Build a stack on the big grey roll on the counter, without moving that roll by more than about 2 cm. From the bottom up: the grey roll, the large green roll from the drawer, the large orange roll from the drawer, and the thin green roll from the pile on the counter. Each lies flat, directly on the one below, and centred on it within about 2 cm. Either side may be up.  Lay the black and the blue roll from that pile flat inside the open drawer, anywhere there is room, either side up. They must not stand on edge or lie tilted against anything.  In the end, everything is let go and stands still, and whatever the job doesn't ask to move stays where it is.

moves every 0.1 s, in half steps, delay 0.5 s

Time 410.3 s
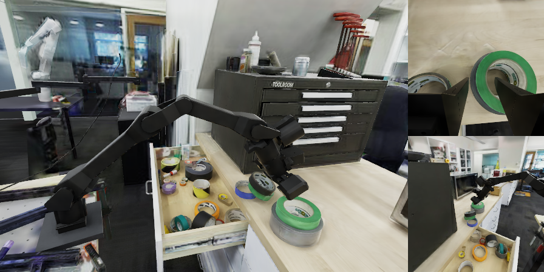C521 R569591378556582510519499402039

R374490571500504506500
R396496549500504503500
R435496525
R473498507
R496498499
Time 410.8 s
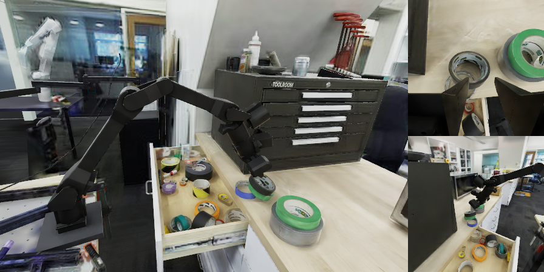C521 R544586401552585509516501401039

hold
hold
hold
hold
R500514511
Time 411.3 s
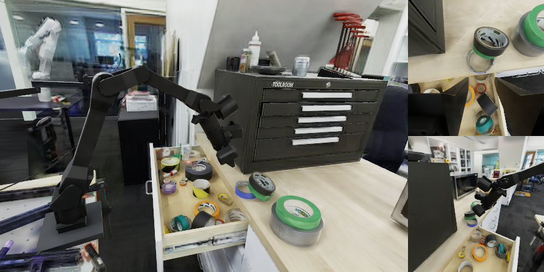C521 R529585407551586508513501401039

R501558538500502503500
R494612571500504503500
R480660593500506503500
R460684599499506501500
R441686589
R432668570499504499500
R435634548
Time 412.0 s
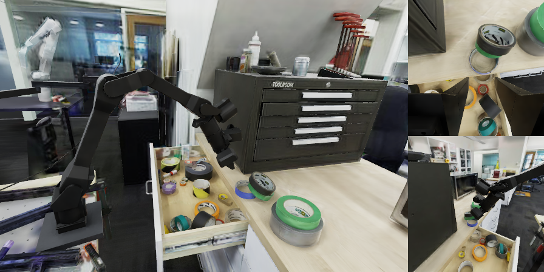C521 R529595414551586507513501401039

R456582524500504497500
R483532508
R499506501
hold
hold
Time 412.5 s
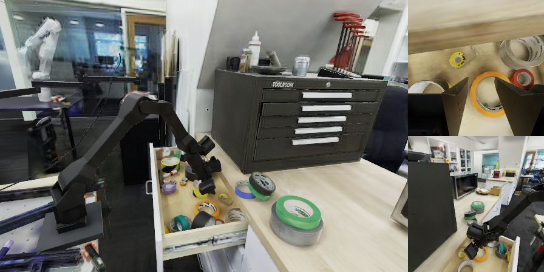C521 R514637433551586504509499400039

hold
R500508500
R500514500
R500518500
R501516501
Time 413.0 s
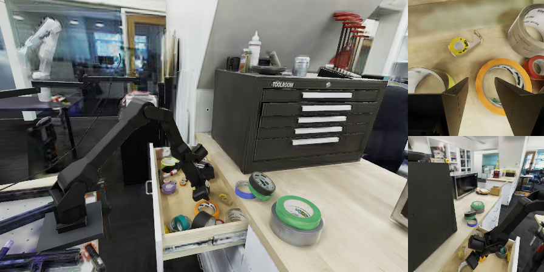C521 R512641434552585503508499400039

R501514501
R501512501
R501512501
R500508500
R500508500
R500508500
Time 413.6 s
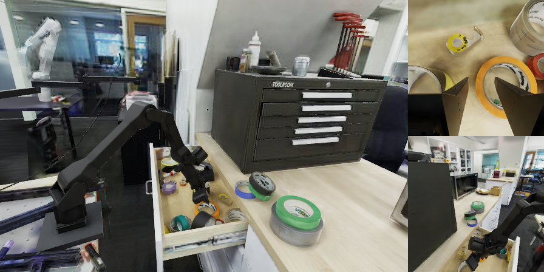C521 R512645434552585503508499400039

R500510500
R500510500
R500508500
R500508500
R500510500
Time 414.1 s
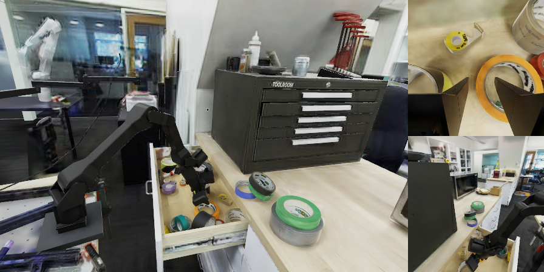C521 R513647434552585503508499400039

R500510500
R500510500
R500508500
R500504500500500500460
R501500501500500500460
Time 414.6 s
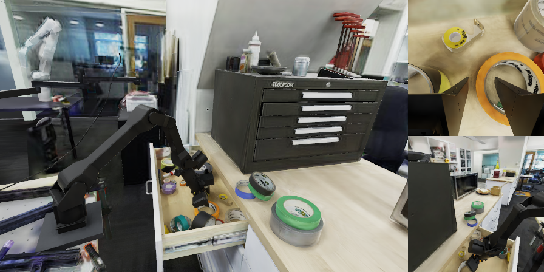C521 R512650434552585503508499400039

R500500500500500500476
R500500500500500500485
R500500500500500500485
R500500500500500500485
hold
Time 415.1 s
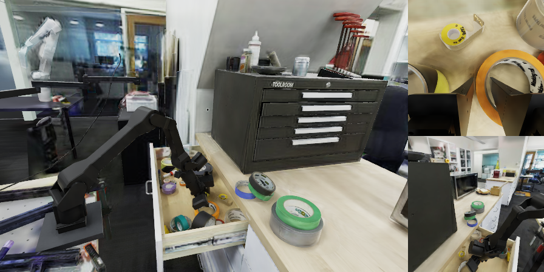C521 R512651434552585503508499400015

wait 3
R500488500
R500476500
R500470500
R499476499
R497476503
R494474506
R493472507
R493472507
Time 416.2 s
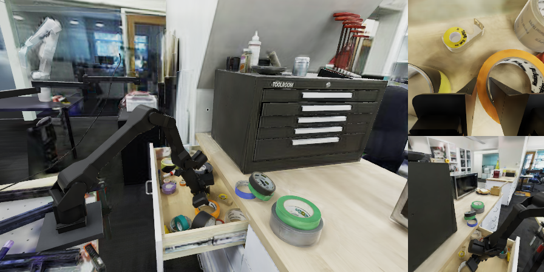C521 R513648434552585503508499400015

R494480506
R499490501
hold
hold
hold
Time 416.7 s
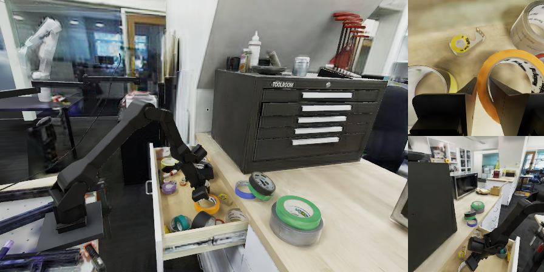C521 R511641436552585503508499400015

R503486500
R507456499
R514410497
R514372492
R509346483501498501490
R499340470
R489344460
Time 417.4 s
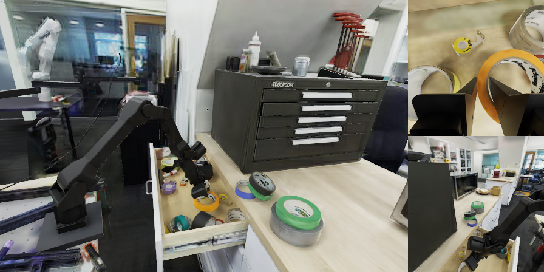C521 R511637436552585503508498400015

R482362456
R480392463
R486434474
R493474490
R499496499
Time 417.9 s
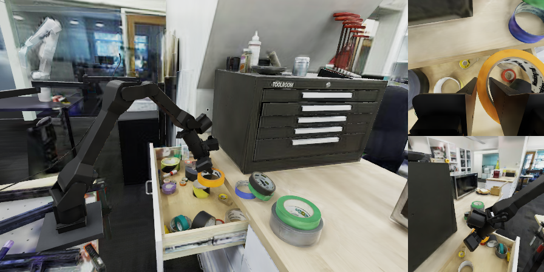C521 R514601431551586504508499400015

hold
hold
hold
hold
hold
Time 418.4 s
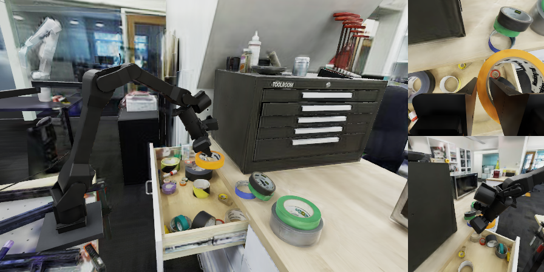C521 R511586426551586504508499400015

R511498497
R541496490503498500490
R582494478504496499490
R621490457503496497490
R646490437503494494490
R659492411501492490490
R661492387500492489490
R651494368499492487490
R633496361497492486490
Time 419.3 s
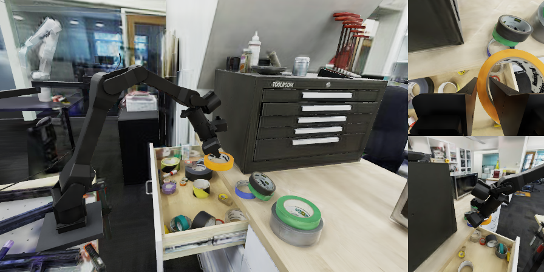C521 R525585422551586507511502401015

R606498368496494484490
R574498393496496487490
R541496434497498491490
R516498476
R503500497
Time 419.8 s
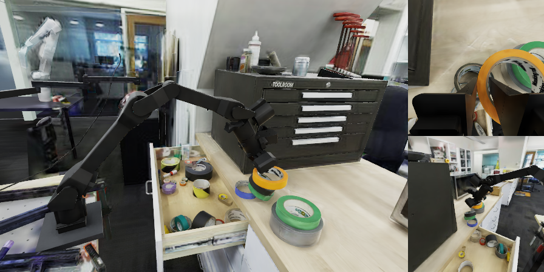C521 R563585392558581511517501401015

hold
hold
hold
hold
R500506500500498503490
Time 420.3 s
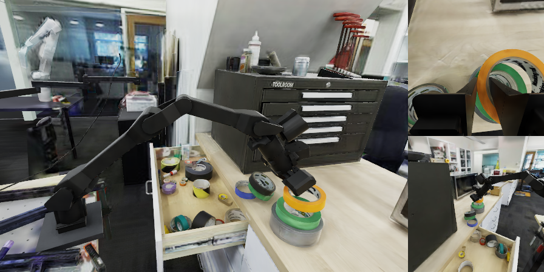C521 R573586377562577511518499402015

R500512500
R499512501500500506490
R499514501
R497512500
R499510501500500503490
R500508500
R500504500
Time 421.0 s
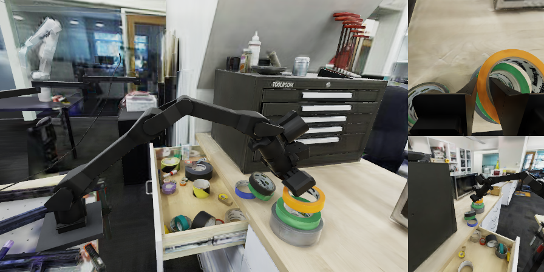C521 R573587378561579511519499402015

R500508500
R500512500500500503490
R500508500
R500506500
R500510503
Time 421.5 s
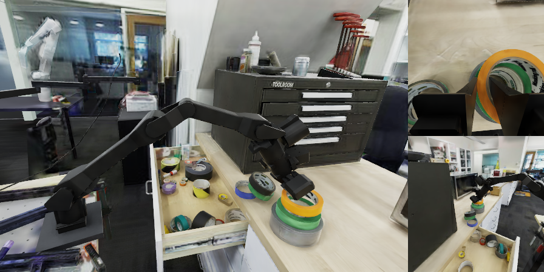C521 R573590378559580511519499402015

R500510500499500501490
R500510500
R500510500500500503490
R499506501
hold
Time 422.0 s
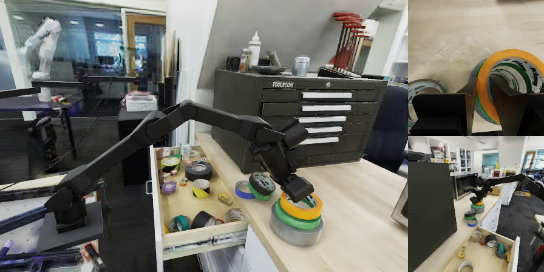C521 R573592378558581511519499402015

R500506500
R500504500
hold
R500504500
hold
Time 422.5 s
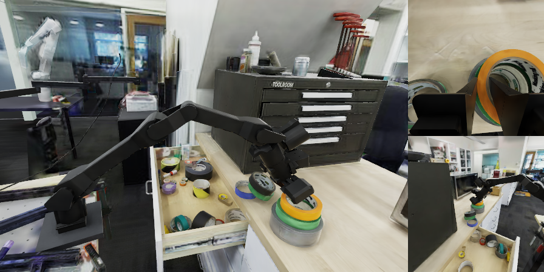C521 R573593378557581511519499402015

R500502500500500500525
R500502500500500500525
R499504501499500501523
R500496500
R500494500
hold
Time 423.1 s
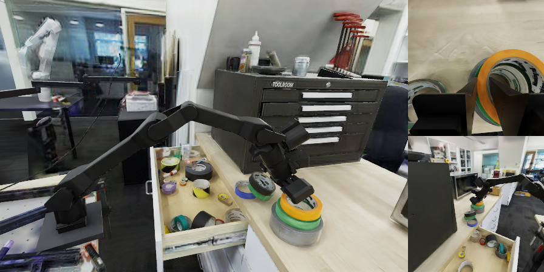C521 R573593378557581511519499402016

hold
hold
R500486500500500497500
R501474499501500496500
R499468501501500496500
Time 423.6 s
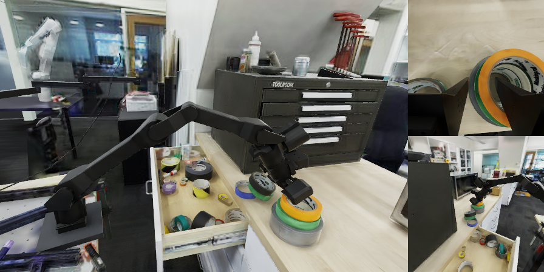C521 R573594378556582511520499402040

R500474500
R500476500501500496500
R500474500500500494500
R499470501500500494500
R499470499500500494500
R500480500
R500494500
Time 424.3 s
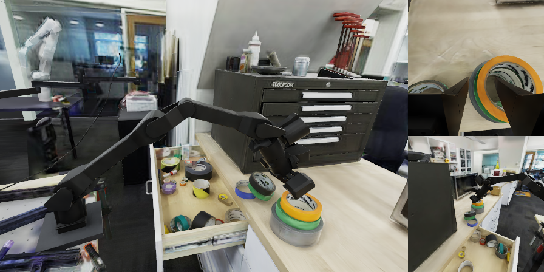C521 R573588378559580511519499402040

hold
hold
hold
hold
R487512547510492504500
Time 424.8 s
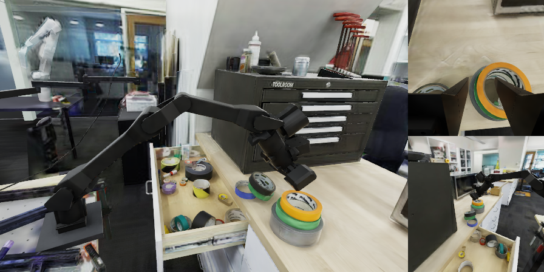C521 R573582378562578511519499402040

R455536648527474516500
R421552724539458529500
R419544695534464529500
R456520589515484516500
R493504513
R501500496
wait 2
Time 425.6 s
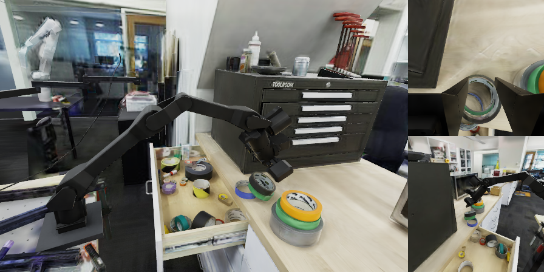C521 R560590413544580540538524411040

hold
hold
hold
R500508500499500501500
R499516501497500503500
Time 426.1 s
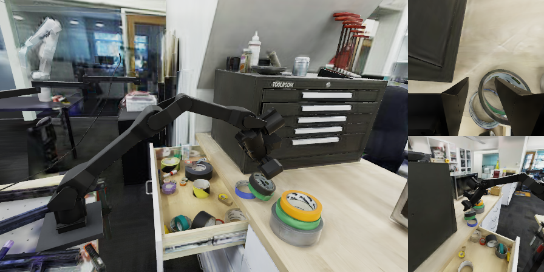C521 R560591413544581540537525410040

R499518501497498503500
R497518500497500506500
R499514499
R499512501497500503500
R500512500
R500506500499500501500
R497508500499500504500
R497508500
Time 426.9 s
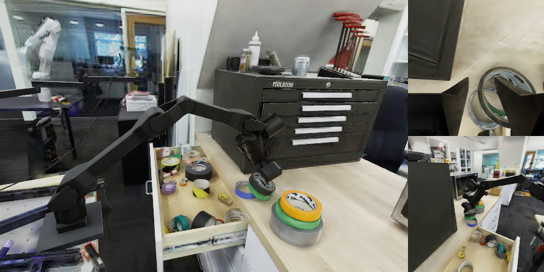C521 R559594413541583539537524410040

R497508500
R497508500500500503500
R497508500
R499508501497500503500
R496510501
